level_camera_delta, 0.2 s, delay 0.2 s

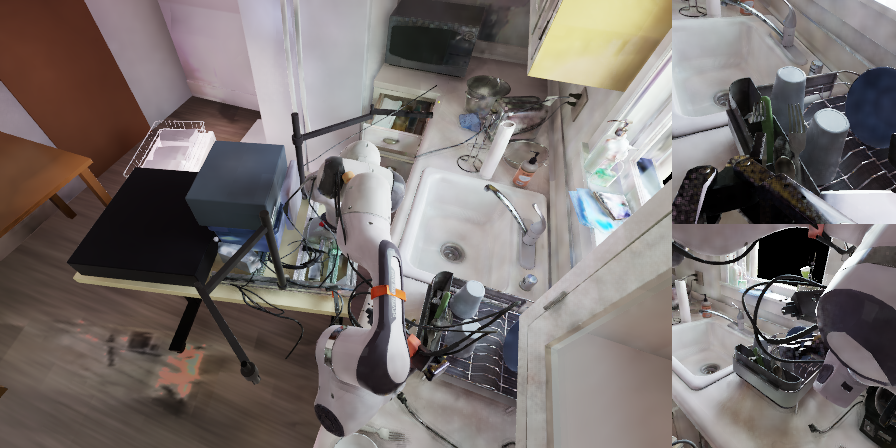R 227 794 283, 70 40 59, 68 -12 -72, 87. Camera 1097, 0 79 62, 100 0 0

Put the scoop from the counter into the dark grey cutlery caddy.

R502499500501499500499
